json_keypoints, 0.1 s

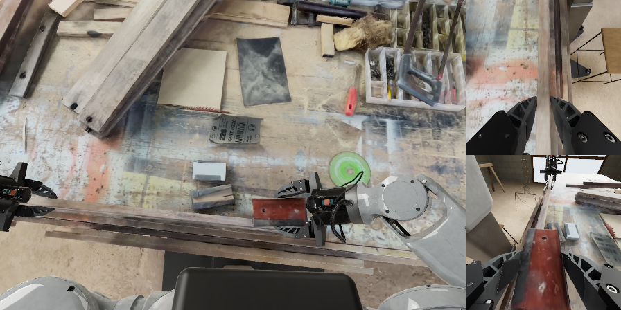R 185 -81 119, -5 80 -60, 100 6 0, 63. L 190 470 64, -2 -38 -93, -100 6 0, 21. Camera 101 22 824, 29 1 -96, 4 -100 0
{"right": {"points": [190.9, -176.5, 191.3, 143.9, -83.3, 119.1, 226.3, -78.1, 119.3]}, "left": {"points": [192.6, 515.4, 174.8, 170.0, 471.6, 63.5, 210.6, 469.1, 63.7]}}

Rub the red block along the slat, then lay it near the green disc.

{"right": {"points": [195.0, -178.3, 187.2, 156.1, -84.4, 115.3, 222.0, -80.3, 115.4]}, "left": {"points": [192.6, 515.4, 174.8, 177.6, 471.1, 63.6, 202.9, 469.6, 63.7]}}
